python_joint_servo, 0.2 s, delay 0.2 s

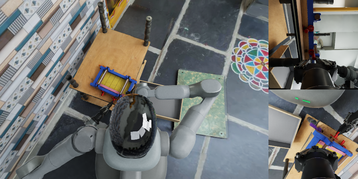R joints 33 59 -71 125 -28 2 -64, 354 66 421, 28 34 -90, -29 92 26, 0. L joints 122 -40 -29 -120 -112 2 39, 284 169 405, 82 -57 -1, 0 -1 100, 13. Camera -41 0 1533, 36 2 -93, 9 -100 2
right.servo_j([0.568, 1.028, -1.233, 2.184, -0.496, 0.042, -1.112])
right.gripper.move(0.000)
left.servo_j([2.124, -0.698, -0.502, -2.086, -1.956, 0.038, 0.688])
left.gripper.move(0.013)

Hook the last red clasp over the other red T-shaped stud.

right.servo_j([0.554, 1.028, -1.248, 2.182, -0.516, 0.037, -1.103])
left.servo_j([2.117, -0.699, -0.499, -2.099, -1.962, 0.036, 0.664])
left.gripper.move(0.000)
